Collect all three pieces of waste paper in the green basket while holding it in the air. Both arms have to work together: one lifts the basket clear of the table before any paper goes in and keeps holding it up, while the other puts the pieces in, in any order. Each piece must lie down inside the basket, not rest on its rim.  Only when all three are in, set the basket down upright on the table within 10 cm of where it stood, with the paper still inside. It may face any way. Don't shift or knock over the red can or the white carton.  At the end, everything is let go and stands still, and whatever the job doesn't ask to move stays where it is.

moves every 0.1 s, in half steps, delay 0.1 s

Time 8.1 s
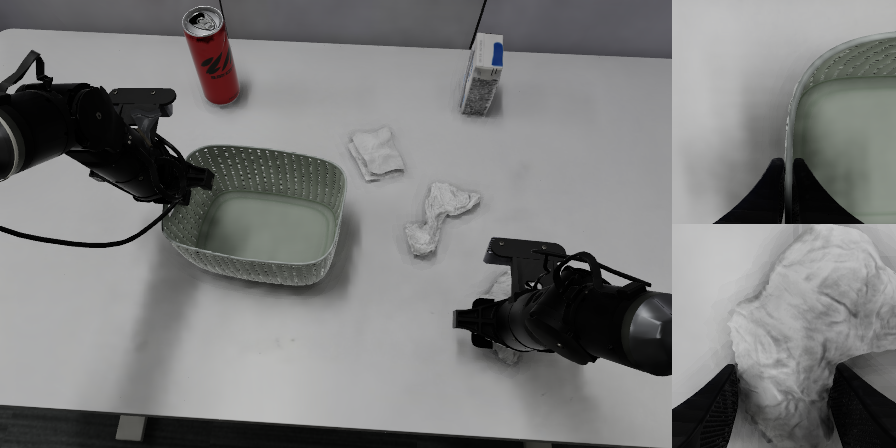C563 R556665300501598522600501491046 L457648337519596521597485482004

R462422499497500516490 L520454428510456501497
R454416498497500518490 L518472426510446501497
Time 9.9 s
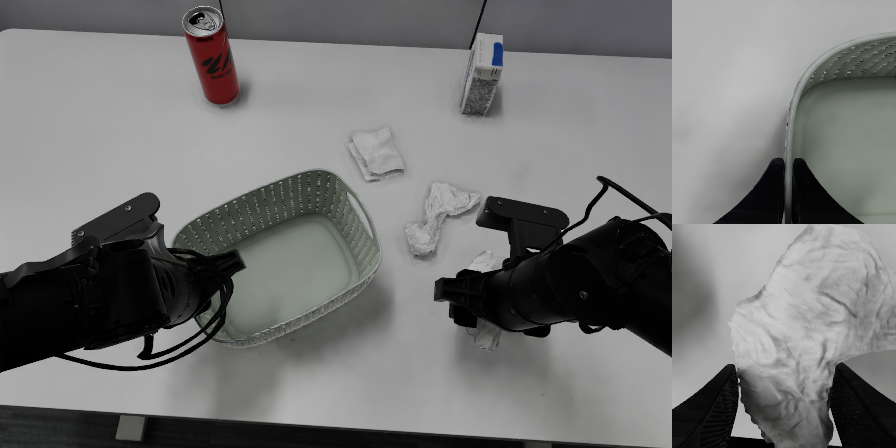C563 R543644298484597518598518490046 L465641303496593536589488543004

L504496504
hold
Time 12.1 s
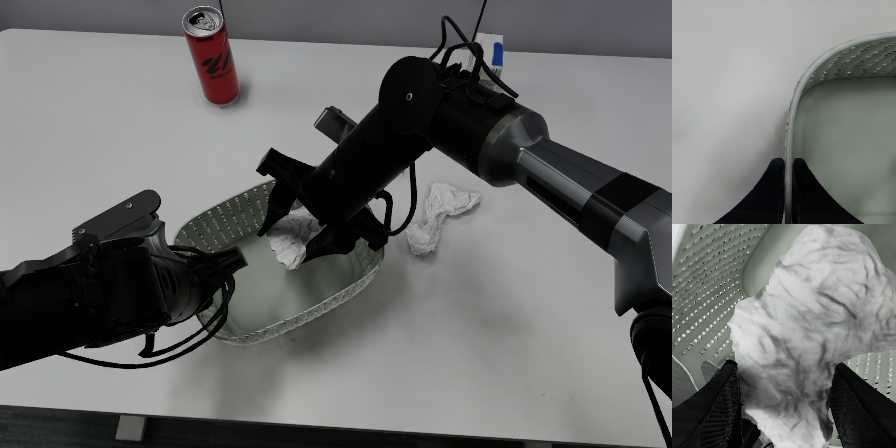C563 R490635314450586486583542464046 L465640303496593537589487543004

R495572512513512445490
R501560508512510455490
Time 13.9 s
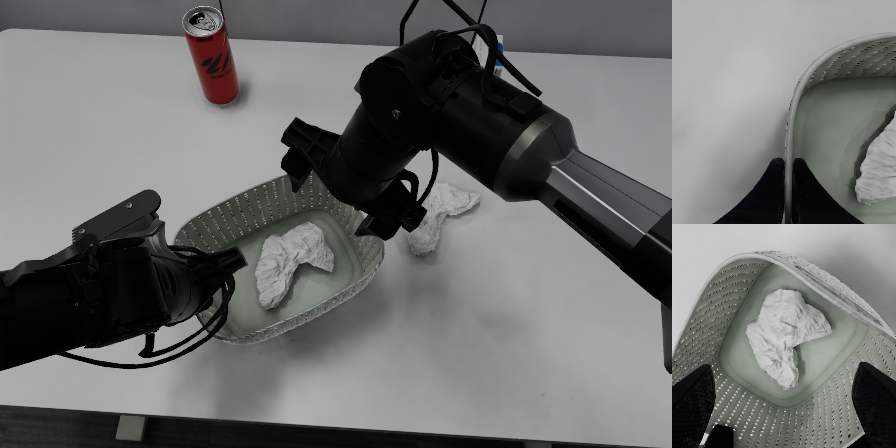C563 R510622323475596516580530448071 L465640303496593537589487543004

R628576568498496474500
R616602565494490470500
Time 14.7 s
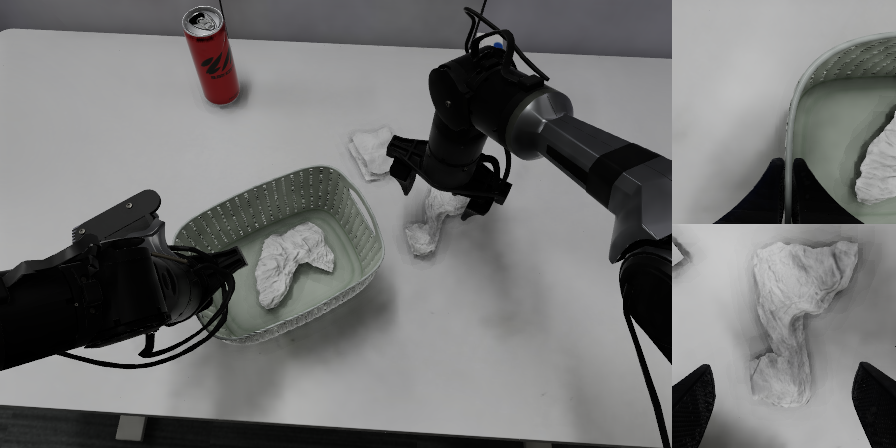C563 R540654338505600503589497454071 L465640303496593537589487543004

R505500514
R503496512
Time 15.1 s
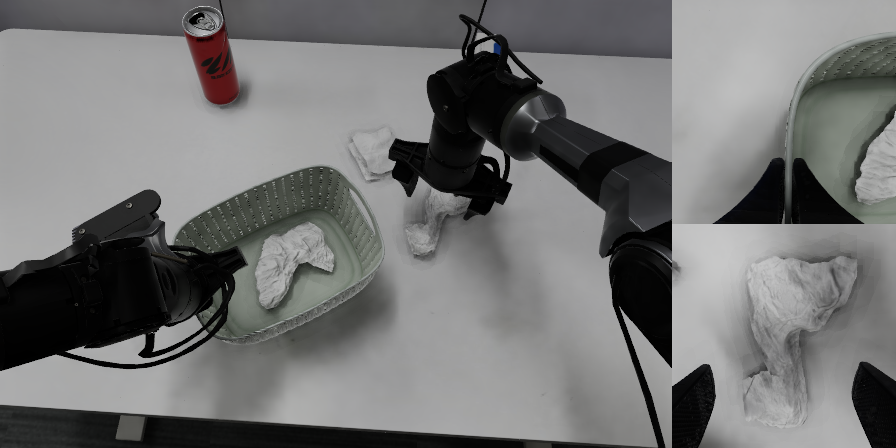C563 R540655339505600505589498454071 L465640303496593537589487543004

R502496506
R502496504
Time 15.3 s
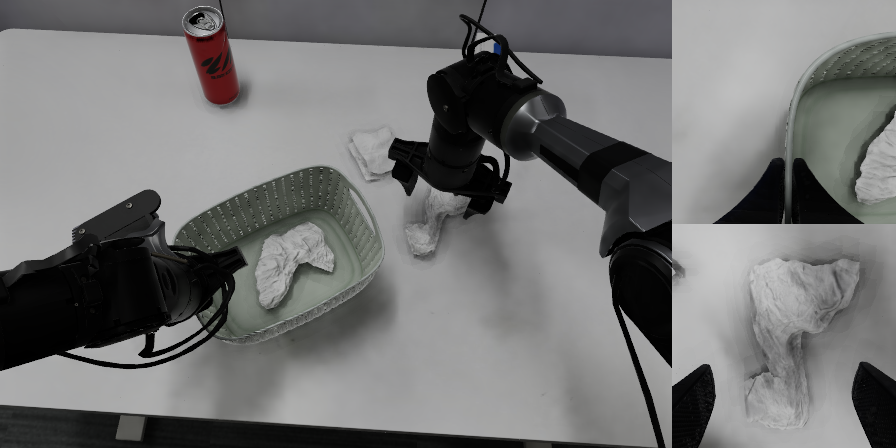C563 R540655339505600505589498455071 L465640303496593537589487543004

R502496502
hold
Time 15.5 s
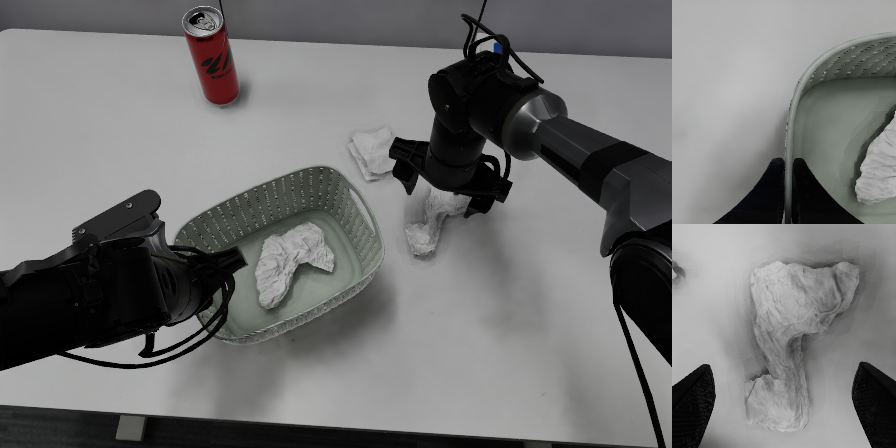C563 R540655340504600506589499455071 L465640303496593537589487543004

hold
hold
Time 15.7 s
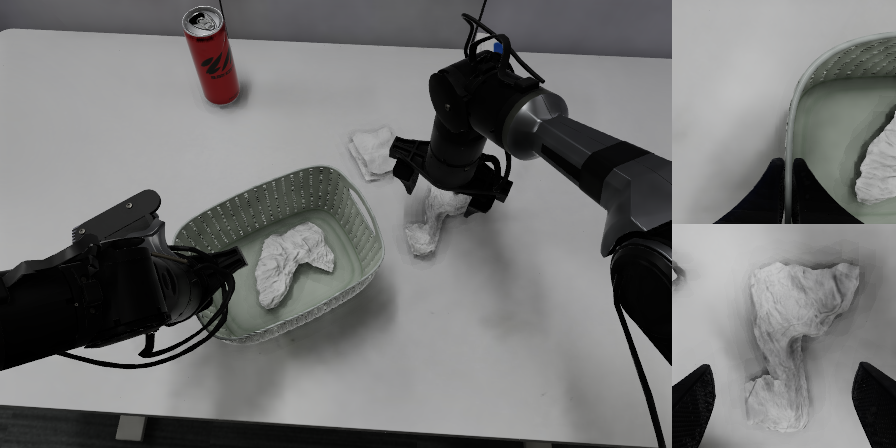C563 R540655340504600506589499455071 L465640303496593537589487543004

hold
hold
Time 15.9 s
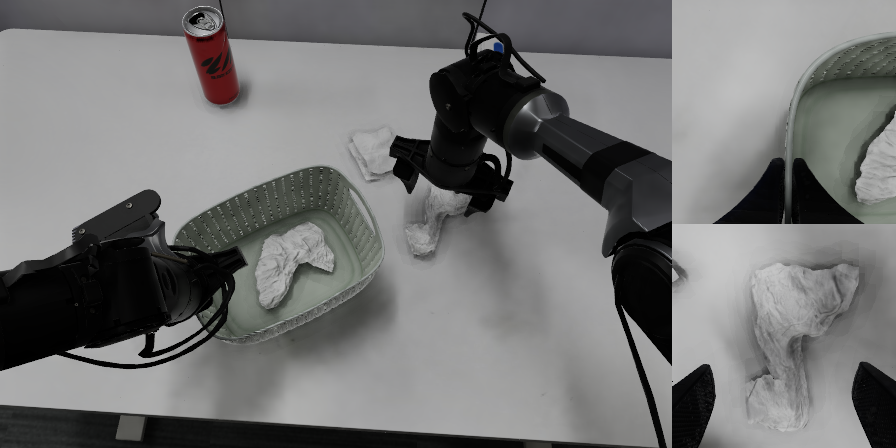C563 R540654340504600506589499455071 L465640303496593537589487543004

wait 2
R498534496
R495564492498500498500
R496574494
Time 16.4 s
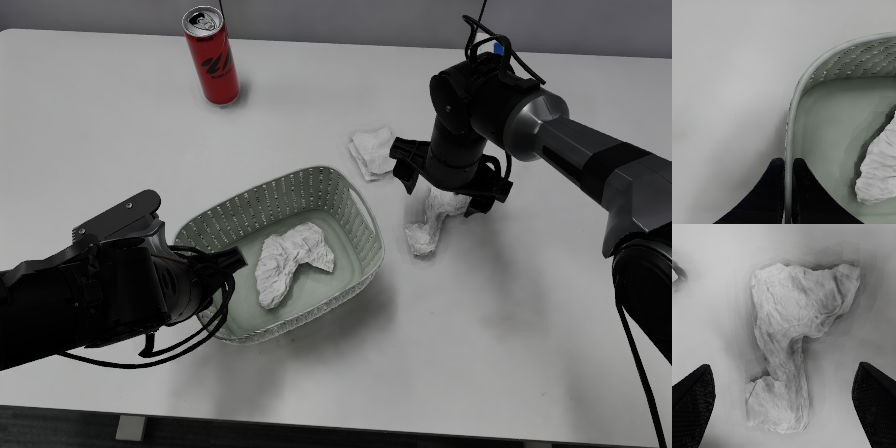C563 R540657340504600507589500455071 L465640303496593537589487543004

R500574496
R498558498
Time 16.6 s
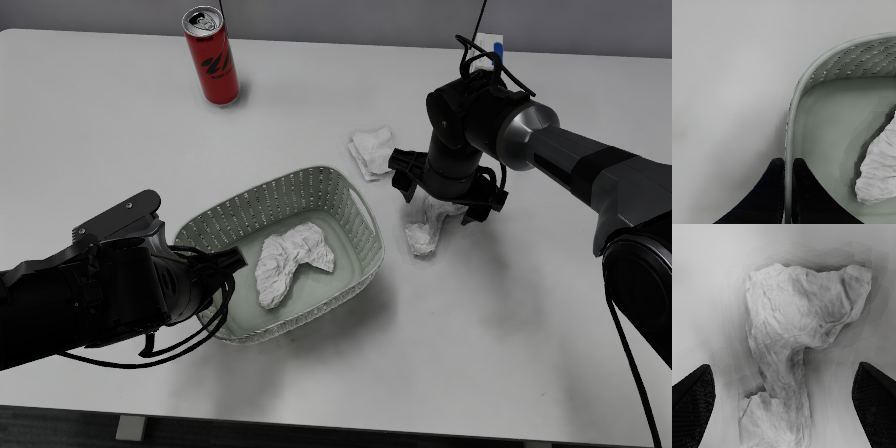C563 R540663339505600506590499455071 L465640303496593537589487543004

R498544498
R500532498
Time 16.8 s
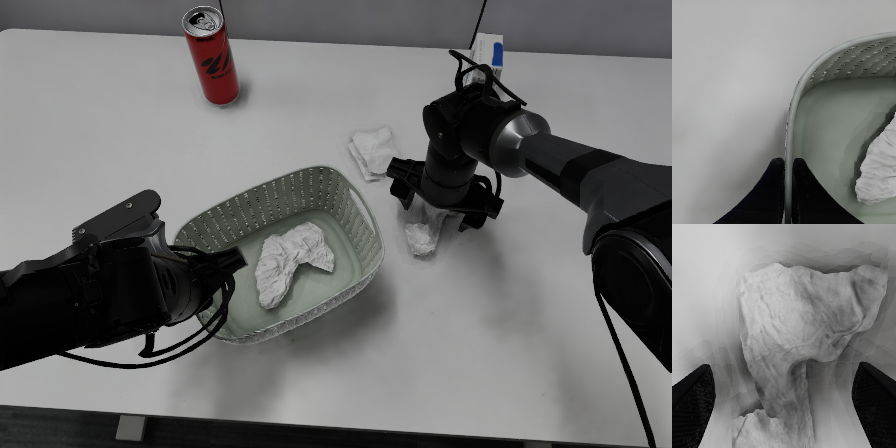C563 R540666340505600506590499456071 L465640303496593537589487543004

R500524496
R500520496
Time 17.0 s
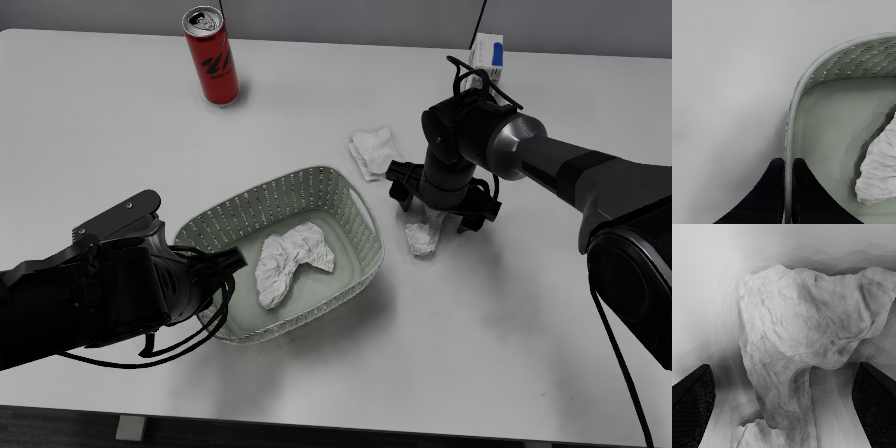C563 R540667340505600507590499456071 L465640303496593537589487543004

R500516496
R500514496498502500460
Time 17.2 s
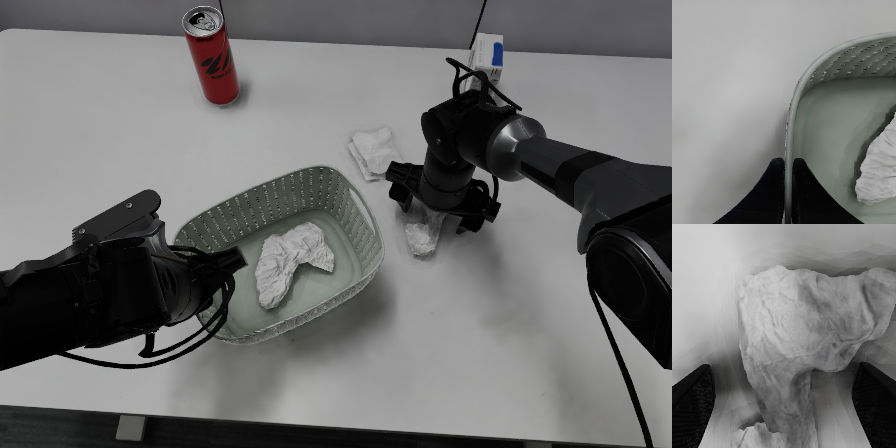C563 R540667340505600507590499456071 L465640303496593537589487543004

R501514494498502500460
R500514494496502498460
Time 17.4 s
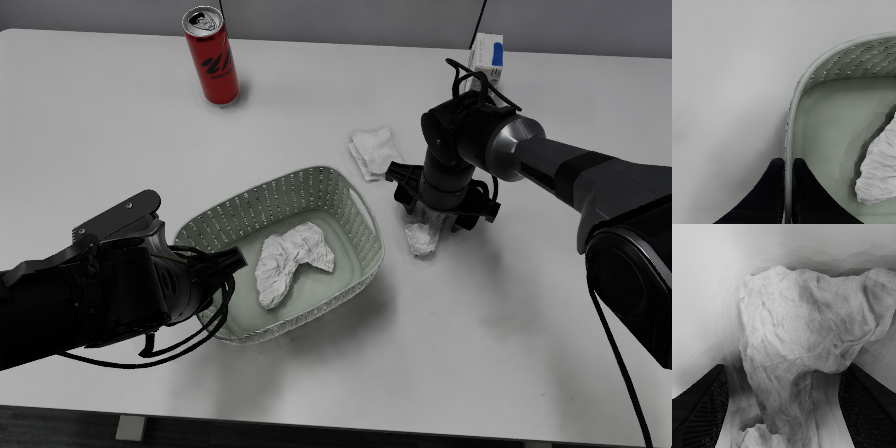C563 R540668340504600507590499456040 L465640303496593537589487543004

R500512494496502498460
R500510496496502500469
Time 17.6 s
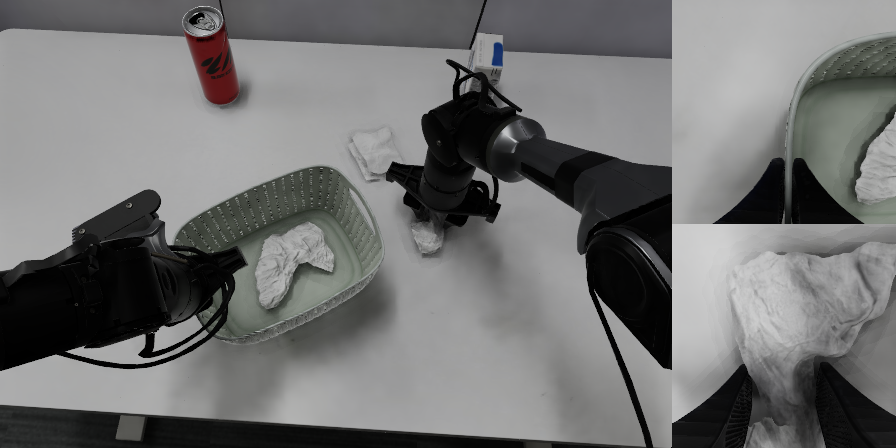C563 R540668340505600507589499455031 L465640303496593537589487543004

R500510496498500500469
R500508496498500500470
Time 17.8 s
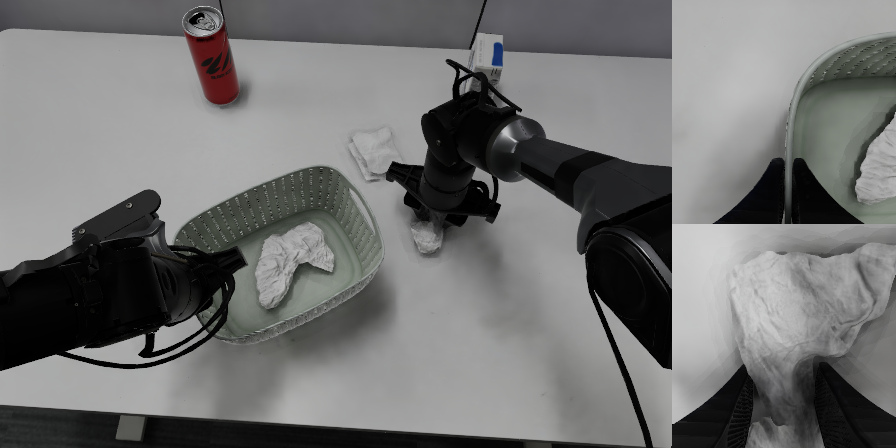C563 R540668340505600507589499455030 L465640303496593537589487543004

R496482496497508506490
R494456495497514512490
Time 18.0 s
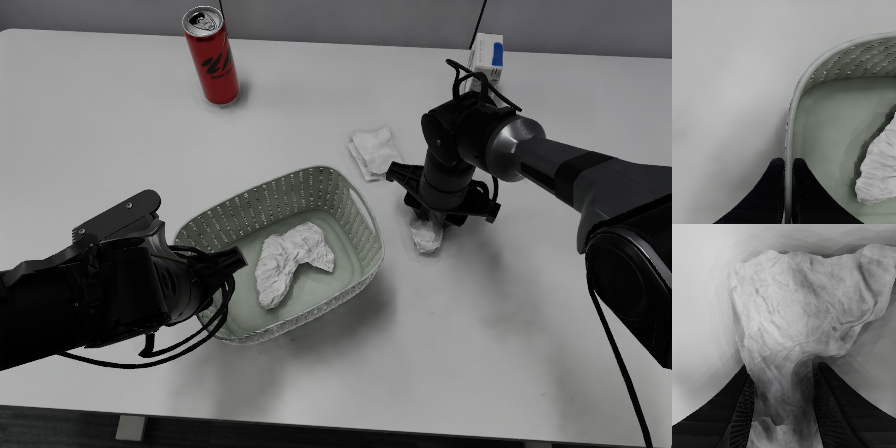C563 R540668340504600507589499455029 L465640303496593537589487543004

R490428495496524522490
R486402497498532530490
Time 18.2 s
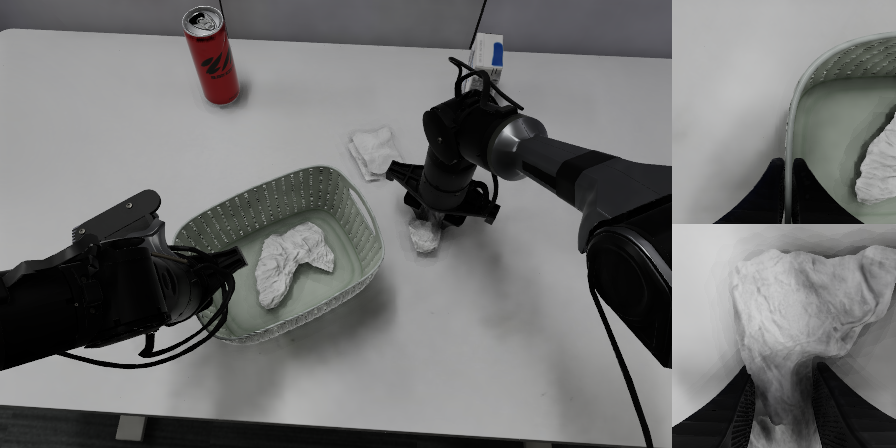C563 R540666338501600504587501450028 L465640303496593537589487543004

R482392503503534532490
R480396506504530530490
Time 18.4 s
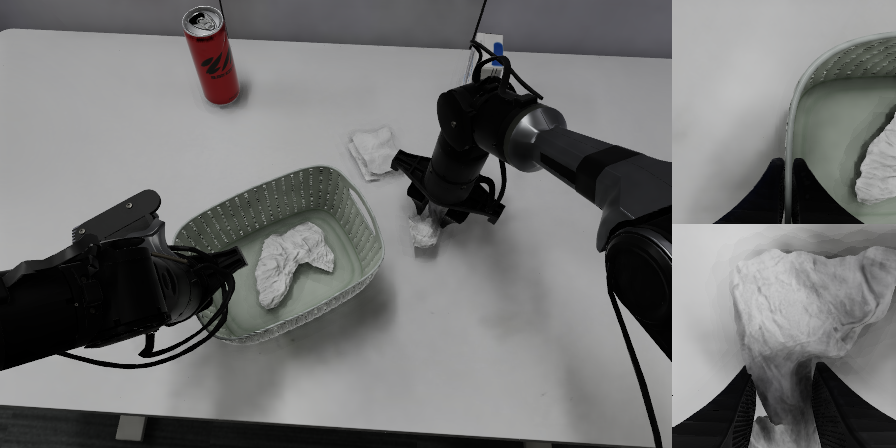C563 R539659338493600503581507442028 L465640303496593537589487543004

R486424505506520520490
R490448505505510512490
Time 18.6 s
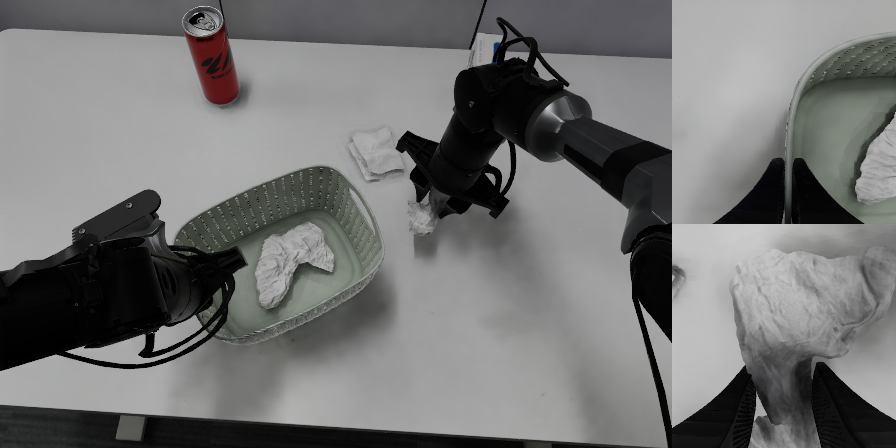C563 R537654338488599504576512436028 L465640303496593537589487543004

R494464504504504506490
R496468504506502503490
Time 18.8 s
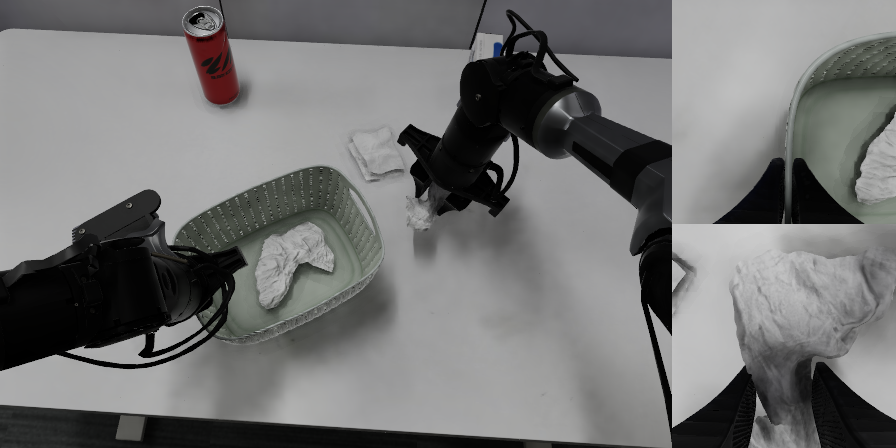C563 R537654338487599504575512435028 L465640303496593537589487543004

R497470506506502503490
R497470506506502503490
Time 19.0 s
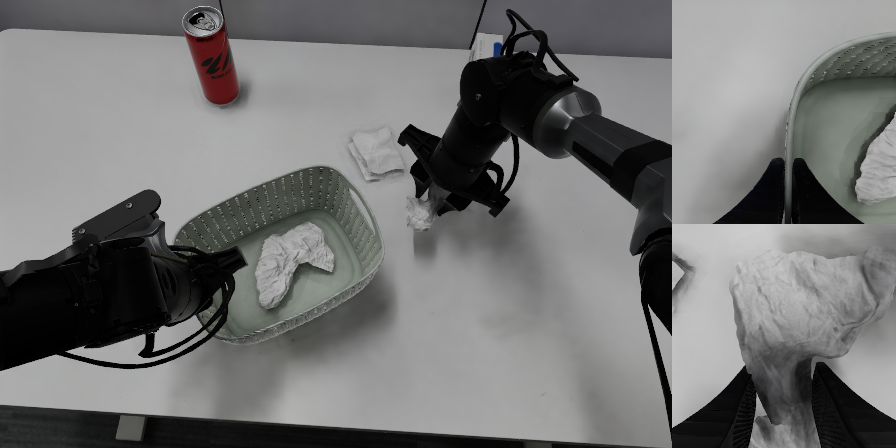C563 R537653338487599504575513435028 L465640303496593537589487543004

R497474506504500504490
R498484504
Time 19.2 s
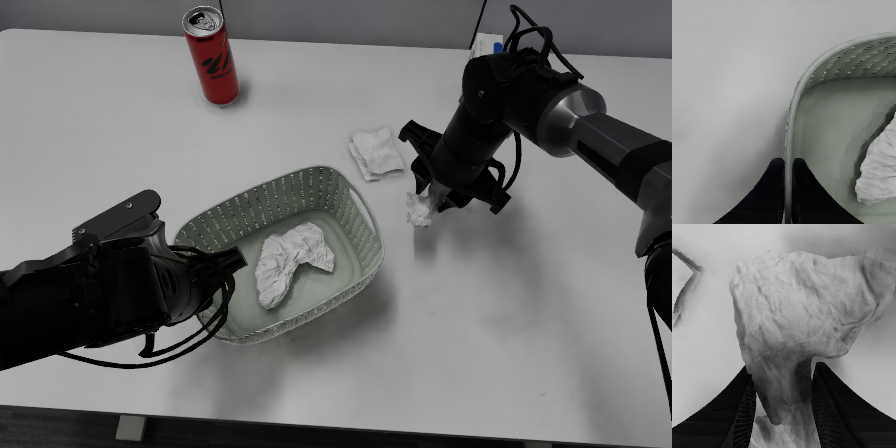C563 R537651339486599506575514435028 L465640303496593537589487543004

R500492502
hold
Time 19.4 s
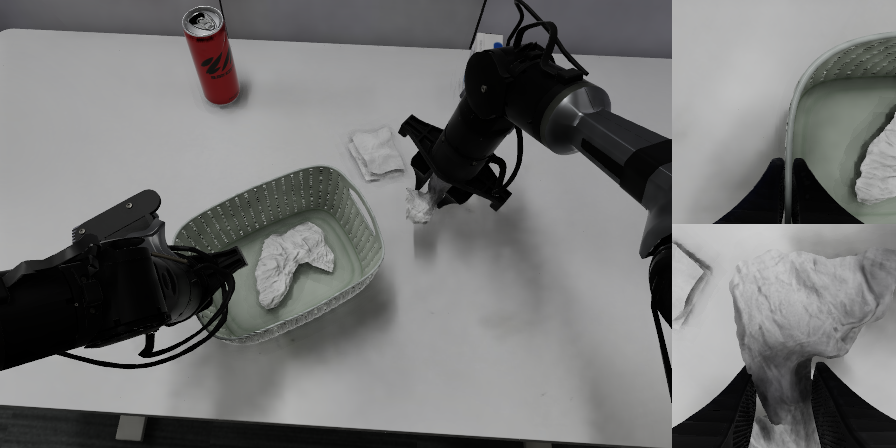C563 R537650339485599506574515435028 L465640303496593537589487543004

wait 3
R488468495499512512490
R477436490496524524490
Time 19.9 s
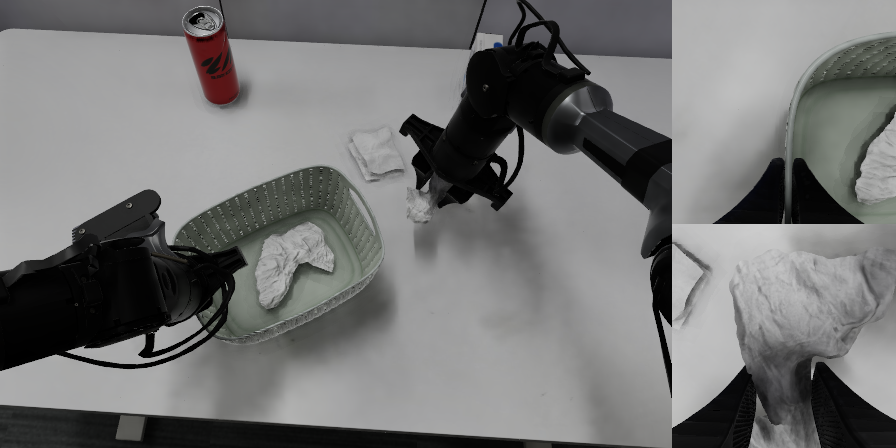C563 R537649339484599506574516434028 L465640303496593537589487543004

R454396482493540537490
R440374475492550545490
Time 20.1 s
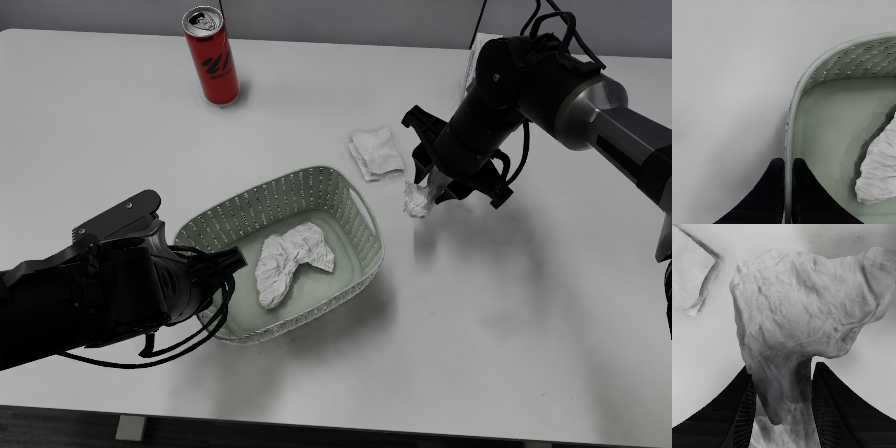C563 R534641338476597507565521427027 L465640303496593537589487543004

R417372467486558547490
R401378462482560548490
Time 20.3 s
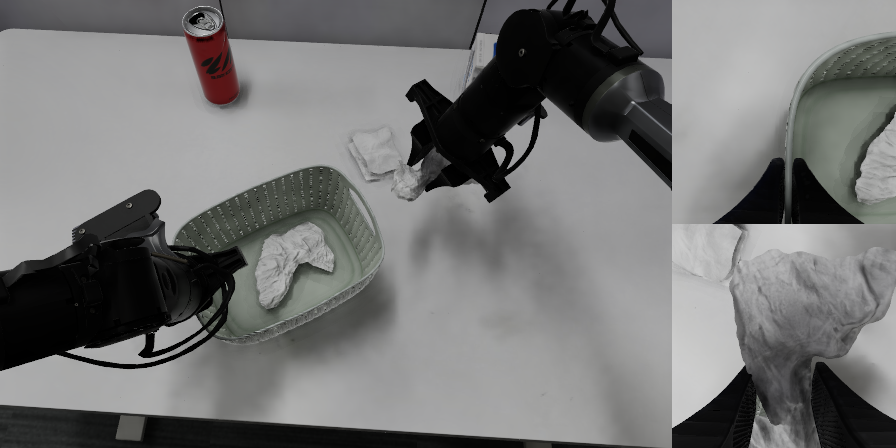C563 R529630336464593510549528418027 L465640303496593537589487543004

R376398458473560542490
R360416457467558539490
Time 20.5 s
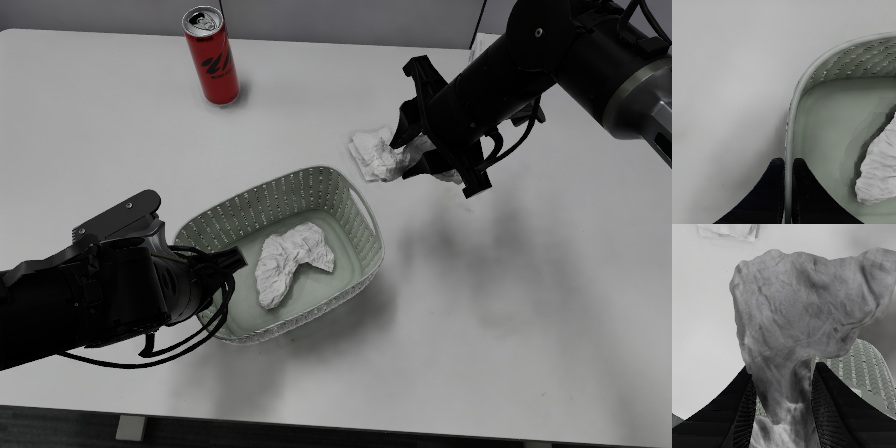C563 R520620333455588512531528409027 L465640303496593537589487543004

R350460458464550527490
R348496458461544515490
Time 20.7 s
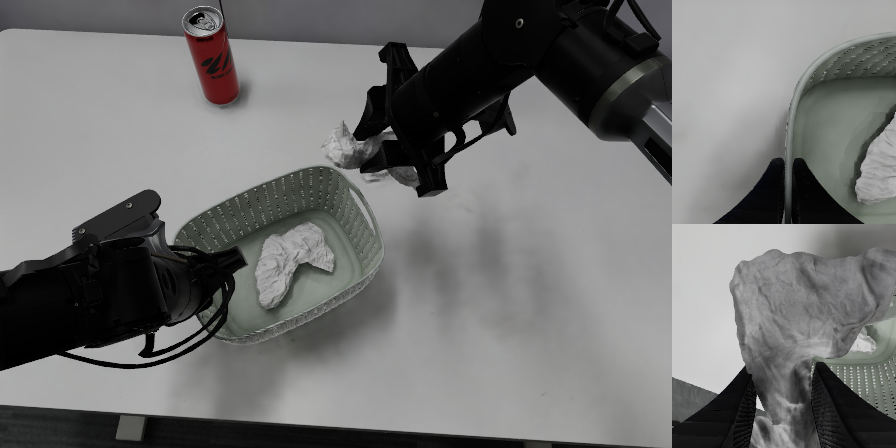C563 R508614329448585511515522404027 L465640303496593537589487543004

R382566462471518490490
R421618466483496469490
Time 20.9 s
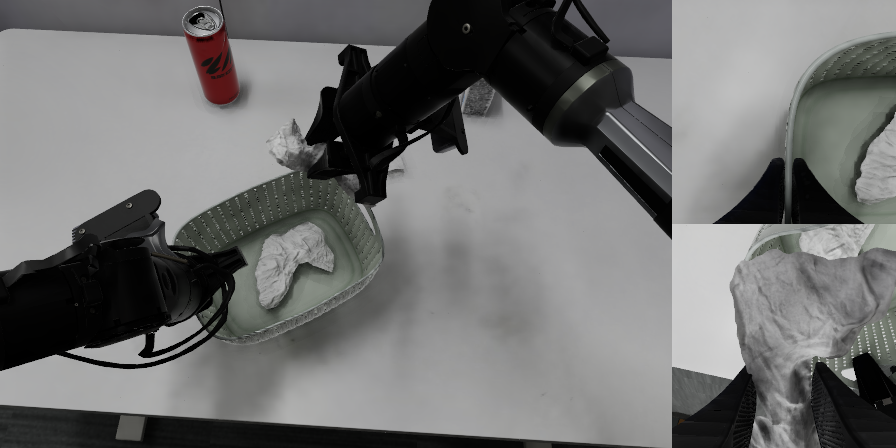C563 R495615325447585506507512401027 L465640303496593537589487543004

R469642470500472452490
R500640474511460445490
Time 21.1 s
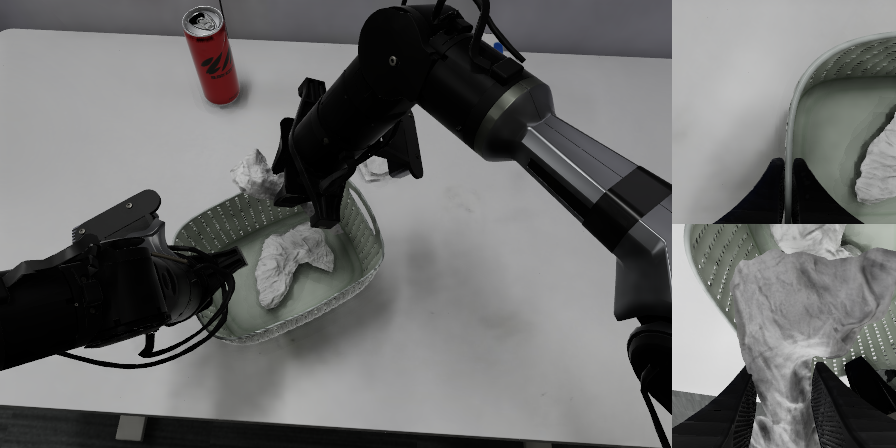C563 R491627322457590502514508401027 L465640303496593537589487543004

R512614477516456451490
R514596477516456455490
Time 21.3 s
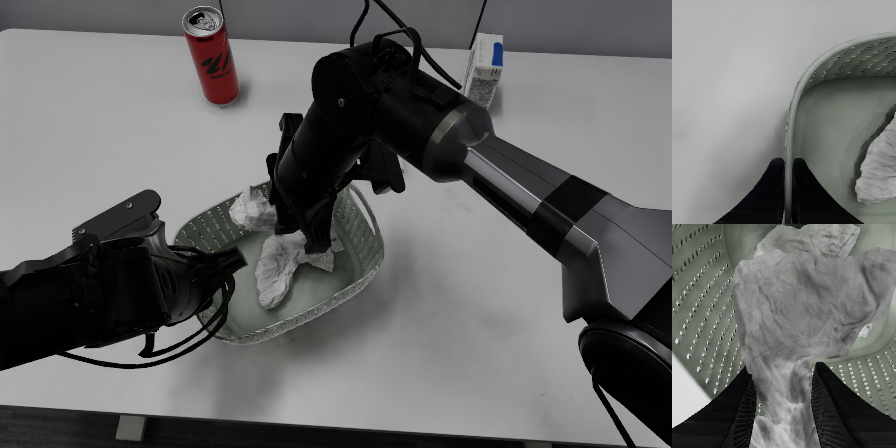C563 R492636320470595501527510404027 L465640303496593537589487543004

R512576479513464463490
R508564481509470469490
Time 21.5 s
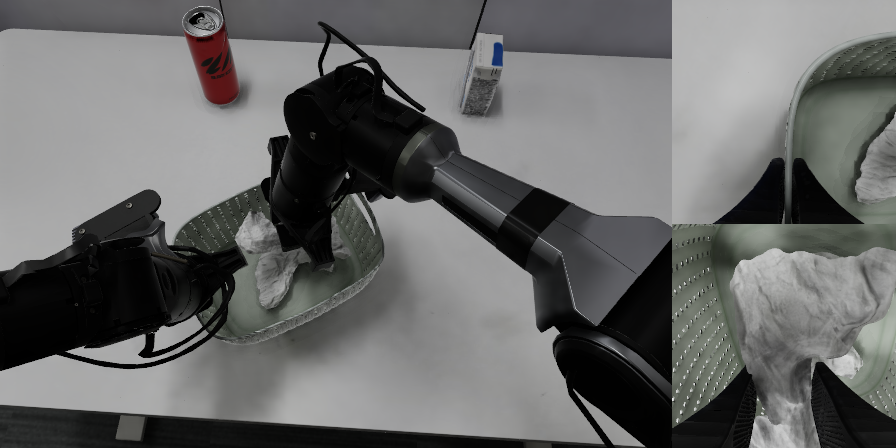C563 R492641319479598503539511408027 L465640303496593537589487543004

R507544487506482479520
R505530494503490488520
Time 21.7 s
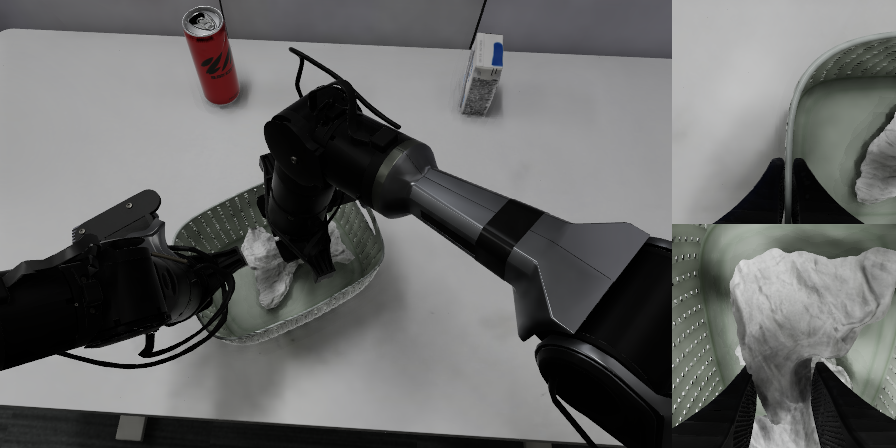C563 R492644318484599504545510411030 L465640303496593537589487543004

R506522496501496492516
R506520498500496494500
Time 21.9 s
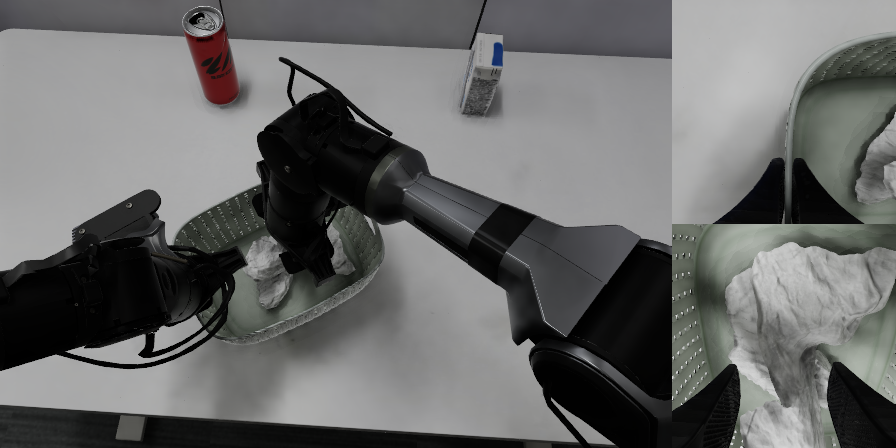C563 R493644318485599504545511412046 L465640303496593537589487543004

R504520496500498494500
R504518496500498494500
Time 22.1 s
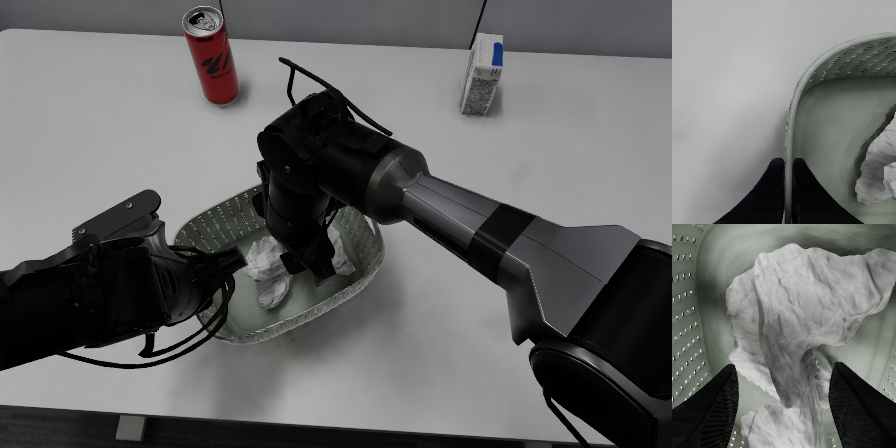C563 R493645318486599504546510412046 L465640303496593537589487543004

R504516496
R509482507510486497500
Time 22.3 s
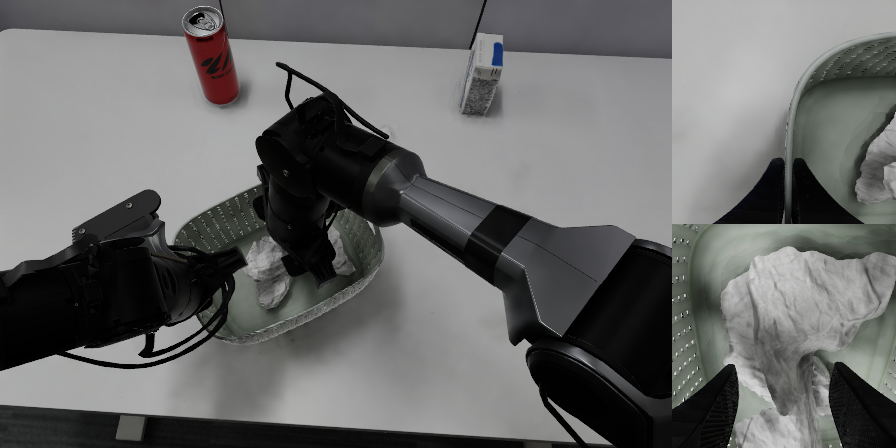C563 R493646317487599504547509412046 L465640303496593537589487543004

R513448517520474500500
R521408532534458501500
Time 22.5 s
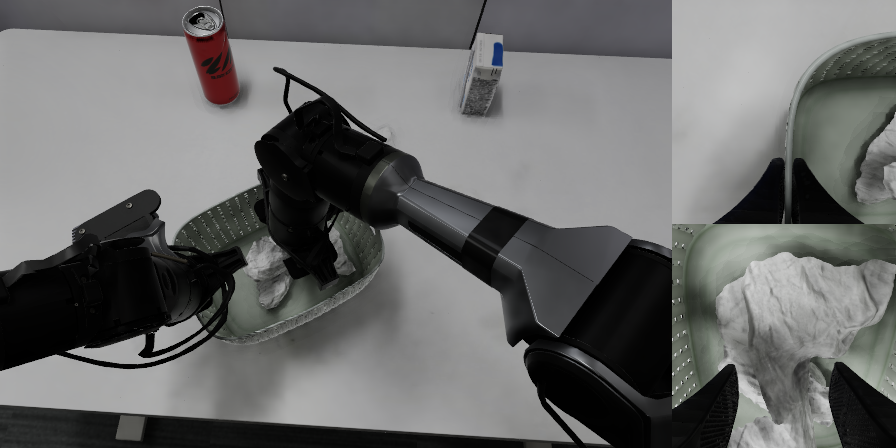C563 R494645318489599506552511415046 L465640303496593537589487543004

R526378544542448503500
R531378560544440500500
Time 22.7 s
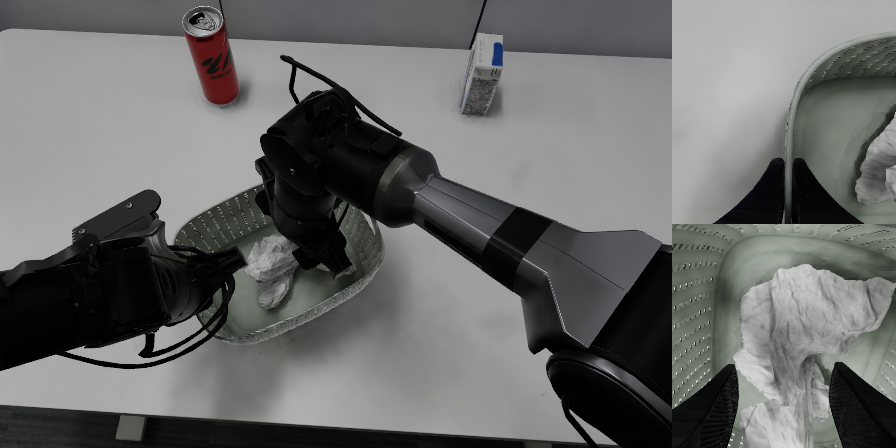C563 R496636320487598514563519425046 L465640303496593537589487543004

R536388571544438496500
R545418589537434491500
